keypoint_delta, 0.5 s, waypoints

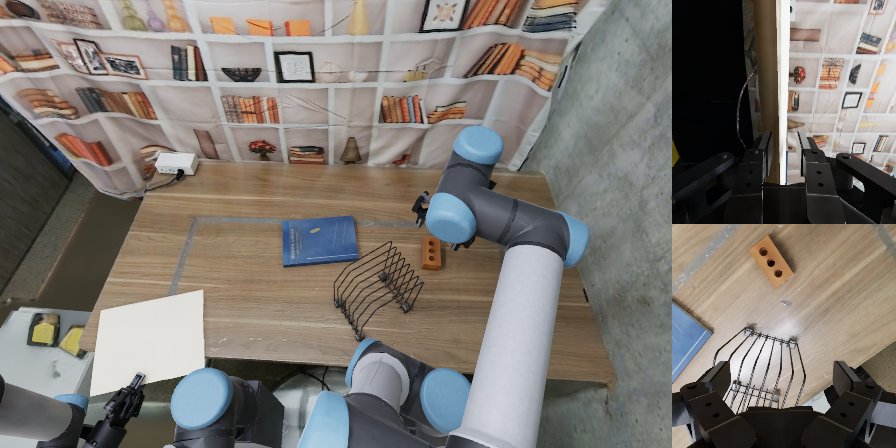R 227 707 441, -1 100 2, 73 2 -68, 85. L -528 1019 183, 33 -1 94, -1 -100 0, 22. Camera 1023, -1 83 56, 100 1 0

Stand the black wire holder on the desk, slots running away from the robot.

L504498512501523500501479500
